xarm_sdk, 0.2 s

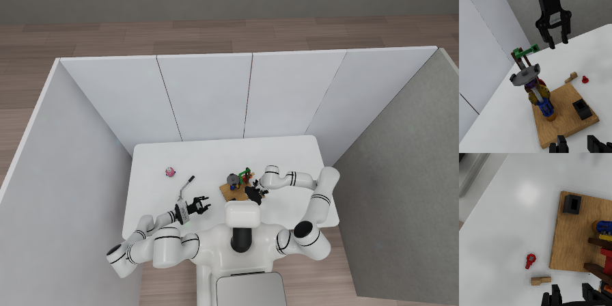R 310 -138 157, 19 3 -98, 80 58 17, 33. L 268 135 108, 46 -78 -43, -85 -26 -46, 32. Camera -120 43 1356, 48 -3 -88, -4 -100 1
right.set_servo_cartesian([309.9, -137.6, 156.9, 170.3, 5.0, 125.4])
right.set_gripper_position(450)
left.set_servo_cartesian([268.4, 134.7, 108.3, -133.0, -51.2, -113.2])
left.set_gripper_position(438)

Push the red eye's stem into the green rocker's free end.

right.set_servo_cartesian([302.1, -150.9, 127.1, 173.5, 1.2, 117.0])
right.set_gripper_position(458)
left.set_servo_cartesian([268.4, 134.7, 108.4, -133.0, -51.2, -113.2])
left.set_gripper_position(432)
